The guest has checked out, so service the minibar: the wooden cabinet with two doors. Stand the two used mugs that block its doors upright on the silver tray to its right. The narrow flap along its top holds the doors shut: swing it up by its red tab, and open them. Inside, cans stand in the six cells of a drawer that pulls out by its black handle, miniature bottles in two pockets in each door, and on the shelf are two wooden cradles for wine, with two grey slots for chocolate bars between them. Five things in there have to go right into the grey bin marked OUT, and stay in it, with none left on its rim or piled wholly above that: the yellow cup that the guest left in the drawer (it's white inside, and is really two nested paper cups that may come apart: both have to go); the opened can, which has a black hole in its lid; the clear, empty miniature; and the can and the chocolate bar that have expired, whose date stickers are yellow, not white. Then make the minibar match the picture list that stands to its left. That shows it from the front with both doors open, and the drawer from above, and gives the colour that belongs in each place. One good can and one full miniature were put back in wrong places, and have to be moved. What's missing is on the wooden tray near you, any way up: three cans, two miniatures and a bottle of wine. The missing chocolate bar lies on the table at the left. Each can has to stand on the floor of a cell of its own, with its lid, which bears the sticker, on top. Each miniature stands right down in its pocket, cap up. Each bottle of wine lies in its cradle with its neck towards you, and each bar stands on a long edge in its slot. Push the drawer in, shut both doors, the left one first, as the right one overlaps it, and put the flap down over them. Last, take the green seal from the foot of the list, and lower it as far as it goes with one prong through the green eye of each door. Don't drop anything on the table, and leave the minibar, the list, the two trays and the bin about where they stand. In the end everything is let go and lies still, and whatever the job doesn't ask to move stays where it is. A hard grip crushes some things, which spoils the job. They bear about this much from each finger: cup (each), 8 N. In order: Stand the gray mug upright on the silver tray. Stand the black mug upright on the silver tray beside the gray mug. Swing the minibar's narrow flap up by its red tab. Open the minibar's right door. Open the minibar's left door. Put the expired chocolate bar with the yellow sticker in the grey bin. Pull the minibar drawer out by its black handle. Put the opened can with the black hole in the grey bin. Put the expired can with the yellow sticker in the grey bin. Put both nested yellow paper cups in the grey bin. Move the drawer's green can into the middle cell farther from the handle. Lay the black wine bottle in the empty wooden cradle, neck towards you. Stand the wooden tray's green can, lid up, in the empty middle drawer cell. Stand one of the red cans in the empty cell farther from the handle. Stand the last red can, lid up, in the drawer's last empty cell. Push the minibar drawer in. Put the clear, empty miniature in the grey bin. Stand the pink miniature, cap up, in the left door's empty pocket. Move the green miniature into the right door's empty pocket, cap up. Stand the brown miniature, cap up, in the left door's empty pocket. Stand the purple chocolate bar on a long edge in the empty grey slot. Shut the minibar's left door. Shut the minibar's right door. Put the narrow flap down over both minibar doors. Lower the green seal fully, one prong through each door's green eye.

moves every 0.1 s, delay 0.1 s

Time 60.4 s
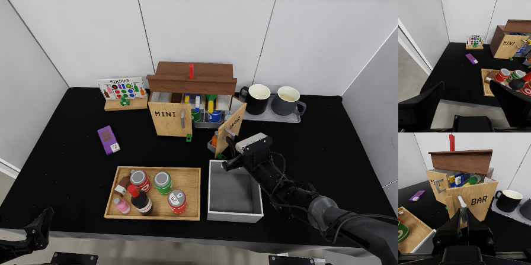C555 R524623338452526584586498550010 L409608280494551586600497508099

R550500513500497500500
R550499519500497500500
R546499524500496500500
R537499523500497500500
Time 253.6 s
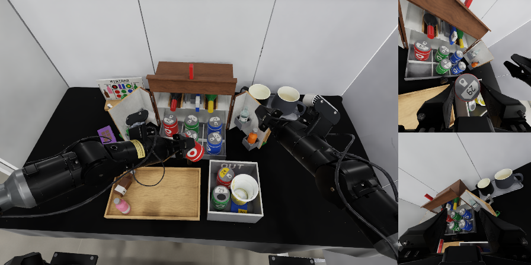C555 R545596336476539589584555498069 L490609323561559554577441478050

R542508489491503477500 L474529516498498526500
R542509485490503477500 L471528518498496526500
R542509483489502478500 L469526520498495526500
R542509480487501479500 L468524525499493525500
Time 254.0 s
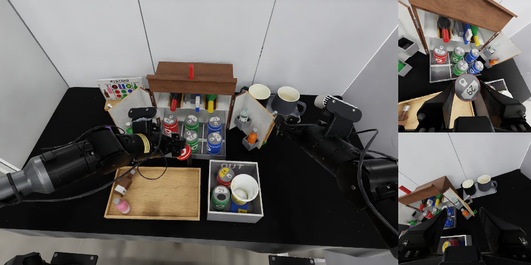C555 R558599331490553584595531492069 L483616329542572555591464478050

R539508479487500481500 L470522527500492524500
R527506484490500487500 L477517520500493518500
R519504487492500490500 L483515519500494514500
R515503489493500493500 L488514517500494510500
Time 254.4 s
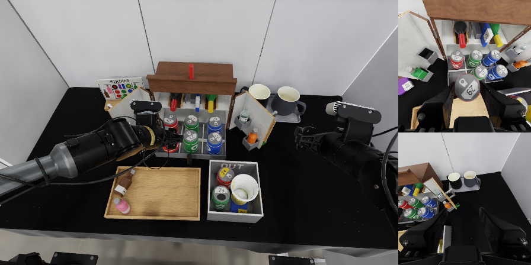C555 R570601325501564577599510490069 L476621338521578559598486484050

R515502489494500494500 L491514517500493509500
R513502491495501495500 L491514514499494508500
R508501494497501497500 L492510508498495506500
R504500497 L493510505498496505500
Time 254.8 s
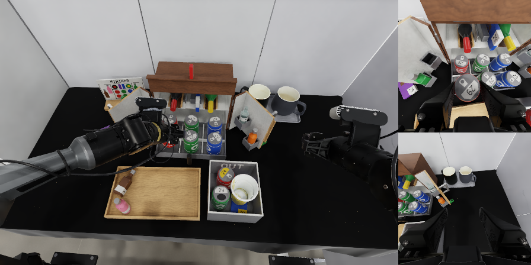C555 R574602321505569572599503490069 L475624344513578561599493487050

R503499499 L493511503498495505500
R502499500 L494513503498495505500
R502499500 L494513502497496505500
L495512501497496504500
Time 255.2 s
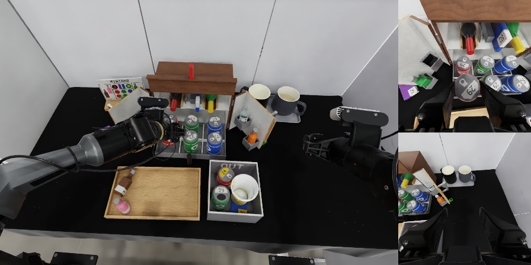C555 R574602321506569572599502490069 L475626347509578562599495491050

L495512501497496504500
L494510500497496504500
L493507498498497504500
L493505497498498503500
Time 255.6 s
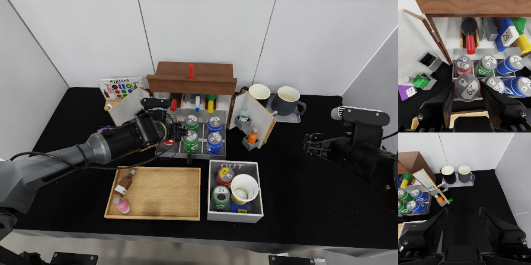C555 R574602321506569572599501490069 L475629348507579561600497492050

L493504497498498503500
L494505496498498503500
L494505496498498503500
L495504497498498502500
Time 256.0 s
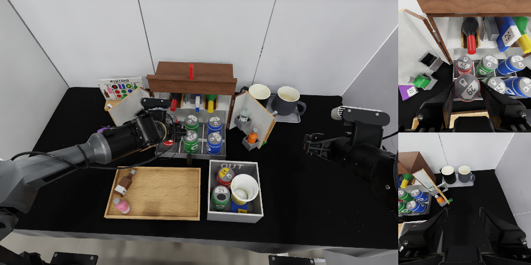C555 R574602321506569572599502490069 L475629348506579561600498493050

L497504497
L498503498
L500502498
L500502499
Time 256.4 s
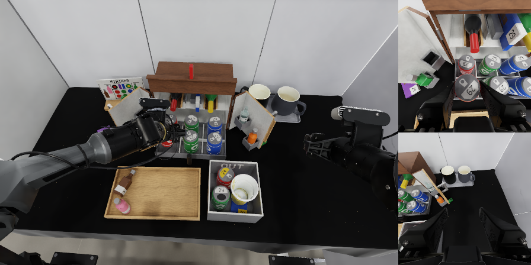C555 R574602321506569572599502489069 L474629348504580561600499495050

L500502499
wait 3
L500507499
L501513499
L501515499
L503511501
L504507502
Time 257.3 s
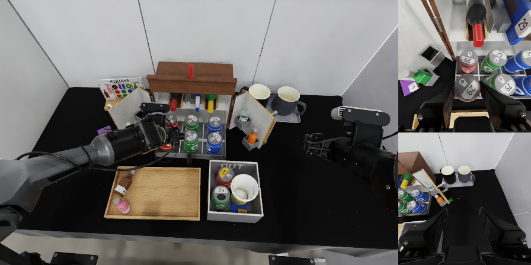C555 R574602321506569572599502489069 L473634347502581559600500496050

L504506502
L504507502
L504508501
L504508502
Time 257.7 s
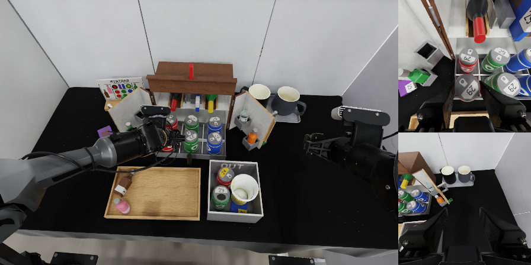C555 R574602321506569572599502489069 L473636347502580559600500496050

L504506502
L503503502
L503501501
L503500501
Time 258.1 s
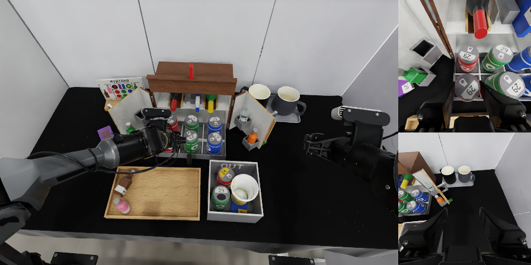C555 R574602321506569572599502489069 L473638347502580559600500496050

L503499501
L503499502
L503499502
L502499501
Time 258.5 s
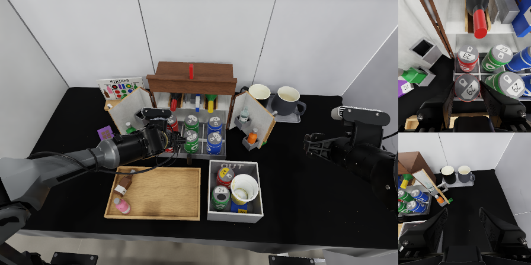C555 R574602321506569572599502489069 L473638347503580560600499496050

hold
hold
hold
hold
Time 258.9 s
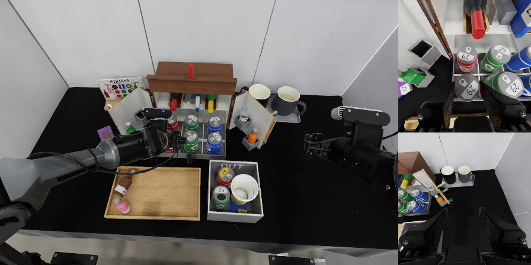C555 R574602321506569572599502489069 L474638347504580560600499495050

L500499500500500500514
hold
L500500500500500500496
L500500500500500500491
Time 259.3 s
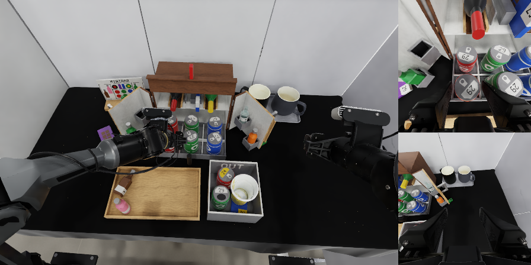C555 R574602321506569572599502489069 L474638347504580560600499495060

L500500500500500500494
hold
hold
hold
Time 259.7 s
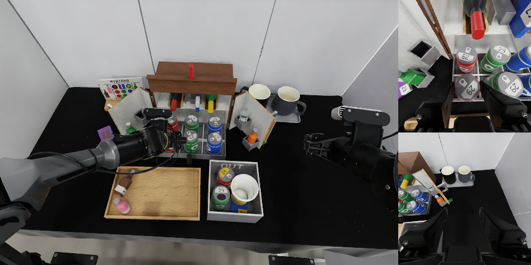C555 R574602321506569572599502489069 L474638347504580560600499495052

L500500500500500500520
L500500500500500500520
L500500500500500500510
hold
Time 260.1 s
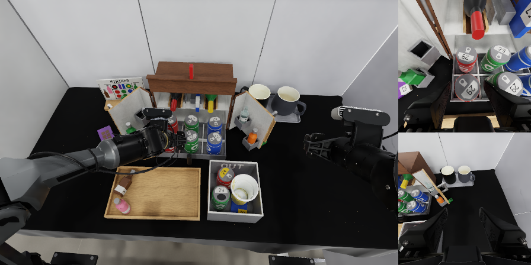C555 R574602321506569572599502489069 L474638347504580560600499495071

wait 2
L500486495
L499472489
L507460485501506499500
L515455484503512498500
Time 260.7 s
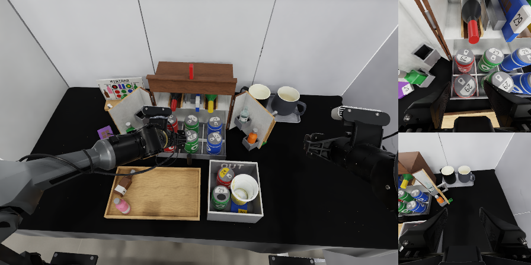C555 R574602321506569572599502489069 L475633345506579561600498493071

L525466481503518495495
L532477479502521494495
L536490475500522492492
L537499470498522491494
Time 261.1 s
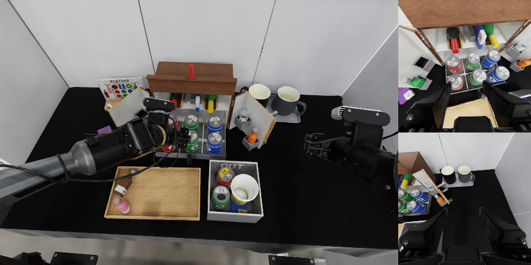C555 R574602321506569572599502489069 L482621340522576562596494474066

L528504476498516493500
L527504475498514492494
L529505473498514490495
L526504475498513491500
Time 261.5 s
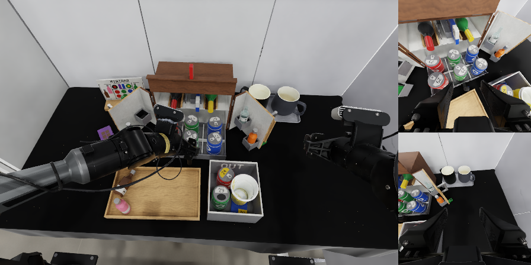C555 R574602321506569572599502489069 L491622332539574554589485456058

L529503473498513489493
L530501470499513487495
L526500474500511488500
L526497476503509485491
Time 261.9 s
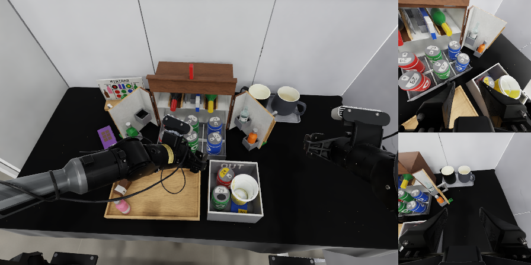C555 R574602321506569572599502489069 L500623323555570546579475444051

L526494477505508482495
L518493485511502482491
L508491495514496483491
L491494509517489490491
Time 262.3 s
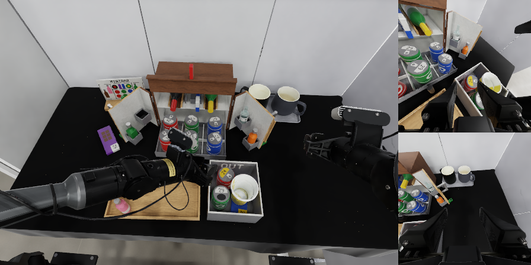C555 R574602321506569572599502489070 L507622315570555545568465436040

L479497519519483496493
L469506524517481503495
L465513523516481509500
L467522517511485513500
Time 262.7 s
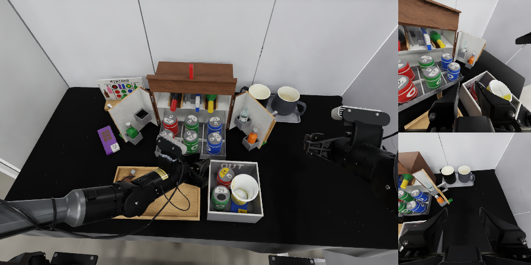C555 R574602321506569572599502489070 L502621320565541564576474440030

L472528511506488514500
L478529507503492513500
L482525504501494511500
L488518502500496508500
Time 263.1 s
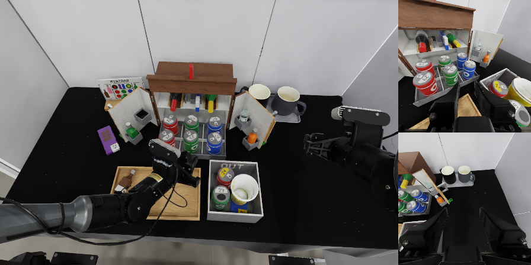C555 R574602321506569572599502489070 L494627324551542575585489448030

L491517501499497506500
L492517500499497506500
L492518499499498506500
L492517499498498505500
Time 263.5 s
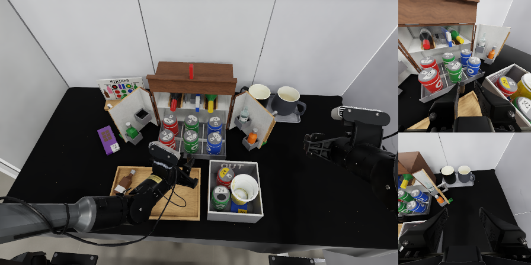C555 R574602321506569572599502489070 L492630324547544577587494450030

L493517499498498505500
L493516499498498505500
L493516499498498505500
L494514499498498504500
